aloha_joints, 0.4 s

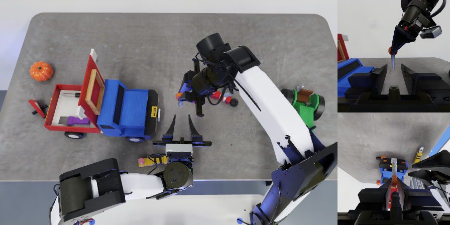R joints 28 104 105 -70 -27 121, 334 -48 217, 5 53 -85, -100 1 -5, 13. L joints -74 117 53 81 -72 15, 279 -52 182, 100 -3 4, -3 -100 1, 38. Camera 9 -5 835, 41 -1 -91, -1 -100 1
[-1.295, 2.045, 0.919, 1.411, -1.251, 0.260, 0.43, 0.483, 1.809, 1.828, -1.217, -0.464, 2.116, 0.14]

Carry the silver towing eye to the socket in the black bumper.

[-1.315, 2.033, 0.907, 1.423, -1.283, 0.272, 0.44, 0.379, 1.672, 1.595, -1.094, -0.551, 1.778, 0.00]
